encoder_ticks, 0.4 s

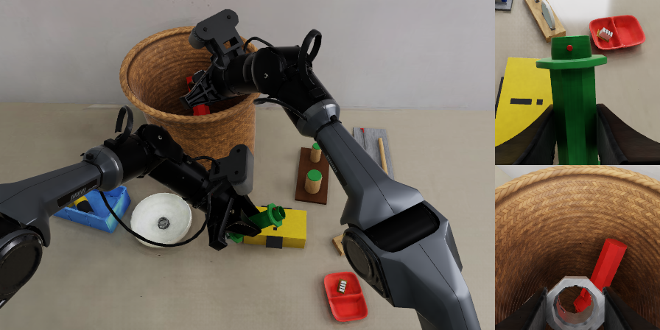R joints 31 141 -142 20 46 -24, 552 60 245, 57 56 -60, 70 -71 0, 37. L joints -25 120 -86 -53 57 96, 347 -30 118, -9 -71 -70, -99 2 11, 26. Camera -15 -27 723, 63 1 -78, 2 -100 0
2402,3652,433,2275,2569,1781,37,1759,3415,1067,1447,2700,3135,26

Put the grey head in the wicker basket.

2403,3645,434,2275,2570,1781,0,1759,3415,1067,1447,2700,3135,0
